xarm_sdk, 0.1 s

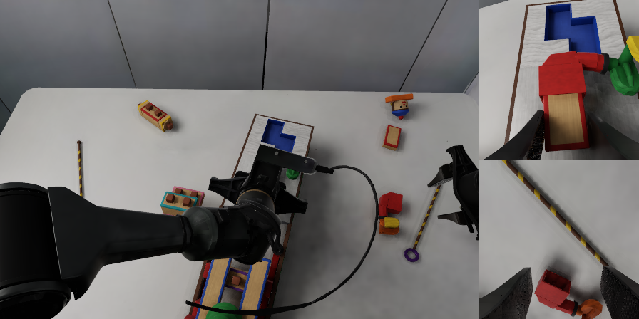R 300 -381 73, 28 15 -95, -94 -15 -31, 55. L 311 -29 110, 73 -10 -67, -20 -98 -8, 31. Camera -35 5 665, 58 1 -81, 1 -100 0
right.set_servo_cartesian([299.8, -381.1, 72.7, -162.1, 5.6, -79.1])
right.set_gripper_position(501)
left.set_servo_cartesian([310.7, -28.7, 109.8, -173.3, -47.3, -16.8])
left.set_gripper_position(280)

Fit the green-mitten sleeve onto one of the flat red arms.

right.set_servo_cartesian([298.9, -349.0, 72.6, -167.9, 25.9, -96.5])
right.set_gripper_position(497)
left.set_servo_cartesian([314.7, -21.1, 115.0, -172.2, -48.1, -16.1])
left.set_gripper_position(163)
